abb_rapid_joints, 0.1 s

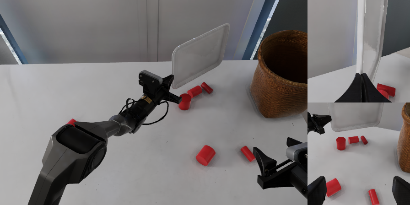R joints 17 29 -25 -4 26 1, 221 -247 257, 88 19 -44, 24 -97 7, 77. L joints -30 142 -91 13 -48 -19, 558 -46 136, 79 -61 1, -61 -79 6, 4. Camera -13 28 730, 62 -1 -79, -2 -100 0
T_ROB_R: MoveAbsJ [17.5,29.2,-24.6,-4.4,26.5,1.4], vmax, fine, tool0;
T_ROB_R: g_MoveTo 77.4;
T_ROB_L: MoveAbsJ [-30.2,141.9,-90.6,12.7,-48.2,-19.4], vmax, fine, tool0;
T_ROB_L: g_MoveTo 3.8;

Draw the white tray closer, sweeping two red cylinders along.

T_ROB_R: MoveAbsJ [20.1,52.0,-45.3,-6.6,33.6,7.8], vmax, fine, tool0;
T_ROB_R: g_MoveTo 77.2;
T_ROB_L: MoveAbsJ [-37.3,132.5,-79.0,2.0,-46.3,-31.2], vmax, fine, tool0;
T_ROB_L: g_MoveTo 0.0;
